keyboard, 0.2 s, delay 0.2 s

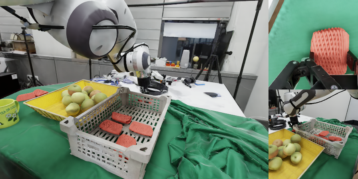R 93 346 742, 18 98 2, 9 0 -100, 60. Camera 357, 2 34 94, 100 -5 0

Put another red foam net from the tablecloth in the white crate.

> x39
